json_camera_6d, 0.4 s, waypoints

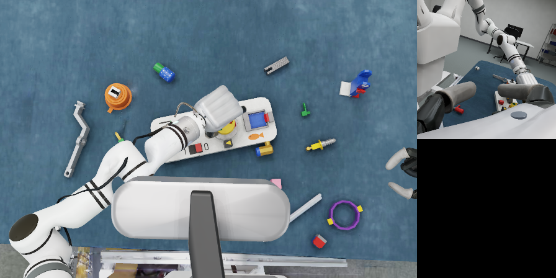R 348 71 829, -99 16 -5, -15 -98 -12, 25, tips -1 94 124, -16 116 150, -14 79 81, -30 80 71, -46 83 61. L 38 -36 1059, 21 37 91, 75 -66 10, 52, tips 2 84 132, 19 132 150, 18 80 82, 34 81 71, 54 79 71. Camera 1120, 0 -15 -99
{"right": {"position": [0.348, 0.071, 0.829], "rotation": [0.067, 0.115, -0.991, -0.153, -0.980, -0.124], "gripper": 0.025, "thumb": [-0.001, 0.094, 0.124], "index": [-0.016, 0.116, 0.150], "middle": [-0.014, 0.079, 0.081], "ring": [-0.030, 0.080, 0.071], "little": [-0.046, 0.083, 0.061]}, "left": {"position": [0.038, -0.036, 1.059], "rotation": [-0.632, -0.657, 0.412, 0.747, -0.658, 0.096], "gripper": 0.052, "thumb": [0.002, 0.084, 0.132], "index": [0.019, 0.132, 0.150], "middle": [0.018, 0.080, 0.082], "ring": [0.034, 0.081, 0.071], "little": [0.054, 0.079, 0.071]}}

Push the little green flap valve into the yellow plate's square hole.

{"right": {"position": [0.348, 0.071, 0.829], "rotation": [0.067, 0.115, -0.991, -0.152, -0.980, -0.124], "gripper": 0.030, "thumb": [-0.001, 0.094, 0.124], "index": [-0.016, 0.116, 0.150], "middle": [-0.014, 0.079, 0.081], "ring": [-0.030, 0.080, 0.071], "little": [-0.046, 0.083, 0.061]}, "left": {"position": [0.040, -0.035, 1.064], "rotation": [-0.657, -0.638, 0.403, 0.723, -0.684, 0.095], "gripper": 0.006, "thumb": [0.002, 0.083, 0.132], "index": [0.019, 0.131, 0.150], "middle": [0.018, 0.080, 0.082], "ring": [0.034, 0.081, 0.071], "little": [0.054, 0.079, 0.071]}}
